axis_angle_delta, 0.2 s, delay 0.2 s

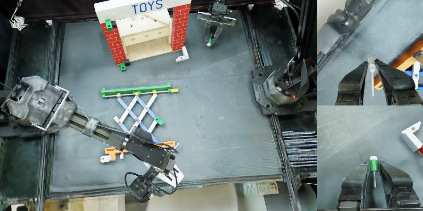R 234 -233 31, -74 26 -62, 34 94 -1, 12. L -243 10 43, 0 5 -100, 71 71 3, 10. Camera -290 14 818, 32 -2 -95, -8 -100 -1

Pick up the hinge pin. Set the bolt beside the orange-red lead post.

right position: -0.9 0.2 -0.2; rotation: 0.46 0.89 -0.01 7.9; gripper: 0.5
left position: 0.6 -4.4 -0.4; rotation: -0.81 0.57 0.16 1.3; gripper: 0.0
